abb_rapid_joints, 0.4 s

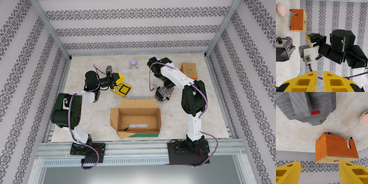R joints 27 117 103 -77 35 -81, 385 -209 140, 23 -52 -82, 93 35 4, 47. L joints -7 99 44 55 63 -91, 370 96 213, 30 -95 -2, 3 -1 100, 6. Camera -151 2 956, 49 0 -87, -2 -100 -1
T_ROB_R: MoveAbsJ [27.3,117.4,102.5,-77.3,34.7,-81.1], vmax, fine, tool0;
T_ROB_R: g_MoveTo 46.9;
T_ROB_L: MoveAbsJ [-6.5,98.8,43.6,55.3,63.4,-91.3], vmax, fine, tool0;
T_ROB_L: g_MoveTo 6.3;

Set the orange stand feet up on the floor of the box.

T_ROB_R: MoveAbsJ [0.8,124.0,118.4,-77.6,9.2,-90.0], vmax, fine, tool0;
T_ROB_R: g_MoveTo 61.1;
T_ROB_L: g_MoveTo 6.6;
